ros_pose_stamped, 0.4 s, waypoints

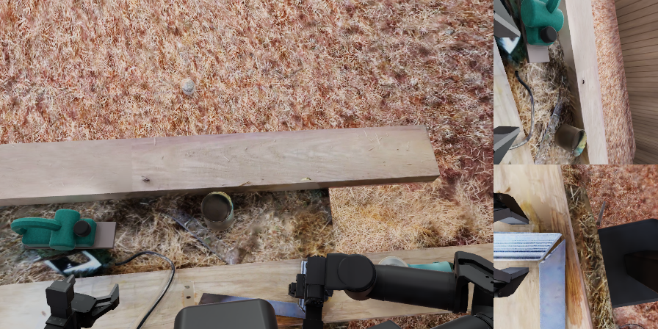R 199 -194 81, 0 0 -100, 19 98 0, 59. L 256 330 198, 79 -22 -57, -26 -97 1, 107. Camera 46 -43 1264, 42 -1 -91, -7 -100 -2
right_pose: {position: {x: 0.1991, y: -0.1941, z: 0.0808}, orientation: {x: -0.095, y: -0.995, z: 0.001, w: 0.002}}
right_gripper: {position: 0.0593}
left_pose: {position: {x: 0.2559, y: 0.3300, z: 0.1982}, orientation: {x: 0.877, y: -0.115, z: 0.461, w: 0.065}}
left_gripper: {position: 0.1066}

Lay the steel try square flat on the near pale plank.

right_pose: {position: {x: 0.1993, y: -0.1939, z: 0.0995}, orientation: {x: -0.095, y: -0.995, z: 0.001, w: 0.001}}
right_gripper: {position: 0.0755}
